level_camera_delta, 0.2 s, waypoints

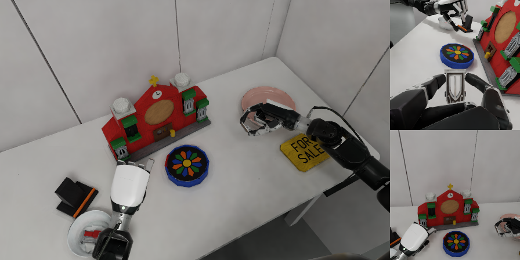R 157 680 516, -84 36 -41, -49 -17 85, 31, tips -8 123 177, -7 176 178, -9 118 108, -35 125 113, -59 129 105. L -137 704 378, 9 69 72, 36 -70 62, 46, tips 9 115 182, 9 184 180, 12 122 112, 39 125 116, 64 129 106. Camera 789, 0 80 60, 100 0 0

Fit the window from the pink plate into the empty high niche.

R449478463491486520489t500500500i500500500 L515489492500501474506t500501500i500500500
